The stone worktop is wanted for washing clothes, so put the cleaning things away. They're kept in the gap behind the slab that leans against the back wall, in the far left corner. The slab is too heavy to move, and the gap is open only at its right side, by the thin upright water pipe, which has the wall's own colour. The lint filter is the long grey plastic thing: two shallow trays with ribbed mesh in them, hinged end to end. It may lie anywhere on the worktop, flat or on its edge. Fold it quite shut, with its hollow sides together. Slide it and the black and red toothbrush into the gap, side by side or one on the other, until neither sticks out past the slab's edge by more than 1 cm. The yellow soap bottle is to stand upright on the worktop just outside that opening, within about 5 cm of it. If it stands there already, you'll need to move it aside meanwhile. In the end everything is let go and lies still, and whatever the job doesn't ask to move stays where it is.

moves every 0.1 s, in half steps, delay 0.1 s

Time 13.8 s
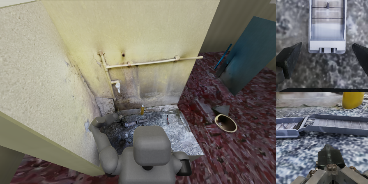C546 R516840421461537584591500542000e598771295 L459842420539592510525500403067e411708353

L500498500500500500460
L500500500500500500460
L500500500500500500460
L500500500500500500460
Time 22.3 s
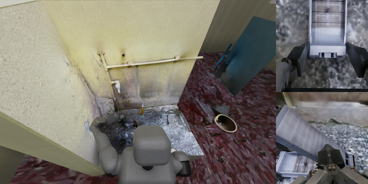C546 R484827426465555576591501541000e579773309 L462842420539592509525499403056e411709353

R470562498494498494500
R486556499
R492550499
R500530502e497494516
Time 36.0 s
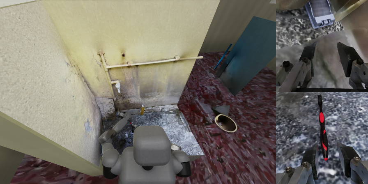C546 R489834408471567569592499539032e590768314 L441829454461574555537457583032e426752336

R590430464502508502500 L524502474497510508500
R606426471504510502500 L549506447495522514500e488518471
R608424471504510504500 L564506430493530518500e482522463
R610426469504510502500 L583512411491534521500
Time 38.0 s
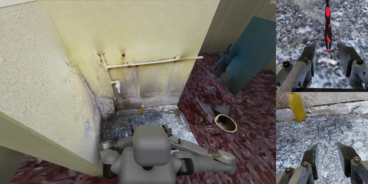C546 R565781388487559579599501516032e650711284 L485834406472568568592500539032e425762321

hold
L497510512
L493518522
L486524531
L484526535e516510495
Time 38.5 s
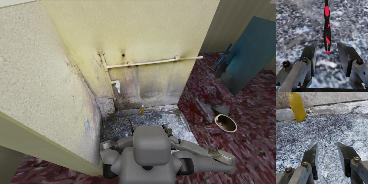C546 R565781388487559579599501516032e650711284 L484838409472568568593500538032e426763322

L484524533e516512493
L486526525
L491514515
L494504504
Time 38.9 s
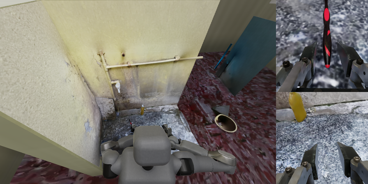C546 R565781388487559579599501516032e650711284 L482842414472568568592500538032e428764321

hold
hold
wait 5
L500500502502500500468
L500500500500500500468
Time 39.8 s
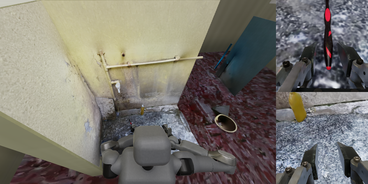C546 R565781388487559579599501516032e650711284 L482842414472568568592500539022e428764321

L500502500500500502478
L500502498500500500487
L500484498500500500487
L500466500500500500487
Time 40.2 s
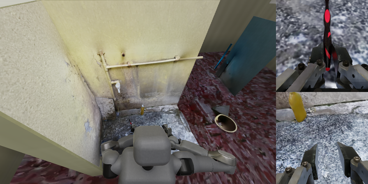C546 R565781388487559579599501516032e650711284 L481841414471568568592501539013e428764321

L489458517506492494490
L474462532511484487490e495506484
L447476551517472481490e500512476
L434490560520464473490
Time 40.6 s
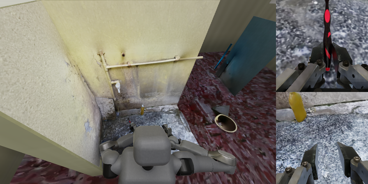C546 R565781388487559579599501516032e650711284 L477834420470565569587489548013e426764320

L422492567522460473490
L420492567522460473490
L428494563520462475490
L432496558519466477490e526514494
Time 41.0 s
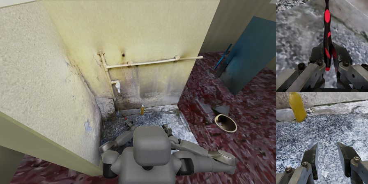C546 R565781388487559579599501516032e650711284 L462832434463561570566464566013e428765318

L451498543513476483490e526512494
L460502527507482488490
L483504511504490494490
L494502502
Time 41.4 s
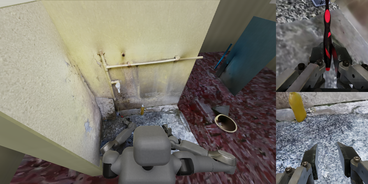C546 R565781388487559579599501516032e650711284 L454831441460560570554454571013e431767318

hold
hold
hold
L485500513502494498490
L471502524506490496490
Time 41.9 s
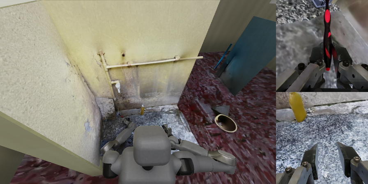C546 R565781388487559579599501516032e650711284 L454832441459560569552453571013e432767319

L454500541510484495490
L447504547510480495490
L443504550510478493490e544500525
L439506548510478493490e546498527
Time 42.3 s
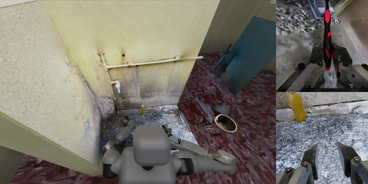C546 R565781388487559579599501516032e650711284 L445832450453556568541446573013e437766323

L436510540508478496490
L436508536506478498490
L440506530504480498490
L441506526504480500490
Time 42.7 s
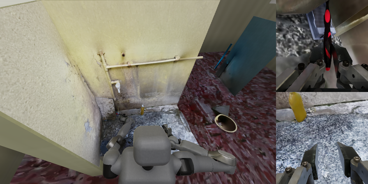C546 R565781388487559579599501516032e650711284 L434833458445554564529441575013e445764330

L439508524502480500490
L441510522502482500490
L445504517502484500490
L453508511500486500490
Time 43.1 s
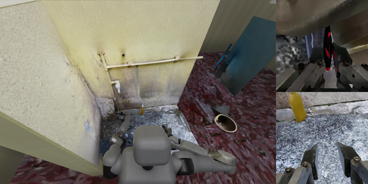C546 R565781388487559579599501516032e650711284 L423835462438553558519439577013e451759338

L474504508500492500490
L490500503
L498500500
hold
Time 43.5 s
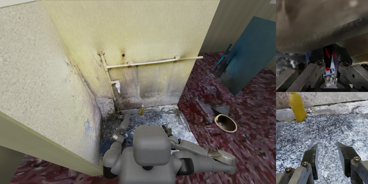C546 R565781388487559579599501516032e650711284 L420835463436553555516439578013e453755342

hold
L500498502500500500514
L500498502500500500512
L500500500500500500510
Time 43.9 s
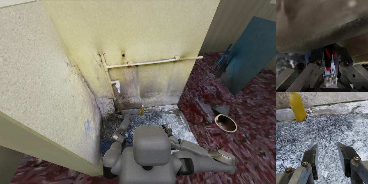C546 R565781388487559579599501516032e650711284 L419835463436553555516439577021e453755342

hold
hold
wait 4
L516500499500504500500
L532498500500506500500
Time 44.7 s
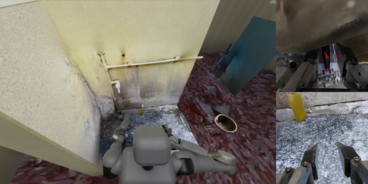C546 R565781388487559579599501516032e650711284 L420835463436553556517439577024e453756341

L548498503500512500500
L558498504500514500500
L555506507500514500500
L549512509500512502500
